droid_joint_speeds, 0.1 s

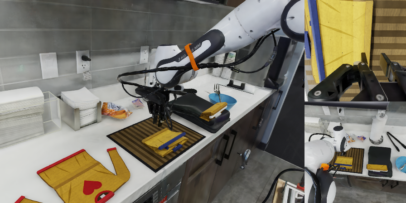R joints -4 22 -1 -112 -1 135 91, 614 -55 75, -1 0 -100, 99 -11 -1, 27. Camera 181 638 538, 52 -75 -41, -79 -60 11

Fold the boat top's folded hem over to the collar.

[0.02, 0.13, 0.00, 0.02, 0.00, 0.12, 0.00, 0.70]
